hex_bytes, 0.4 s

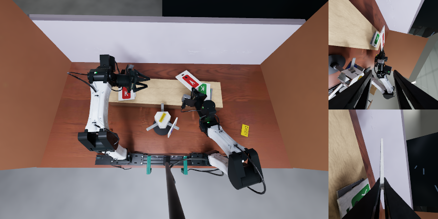R 183 680 372, -24 16 96, 20 -96 21, 7. L -86 561 351, 89 41 21, 34 -89 30, 44. Camera 896, 1 94 34, 100 -1 0

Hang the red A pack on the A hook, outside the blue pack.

9D6874889798B7D910FFF8008008008008008008CC
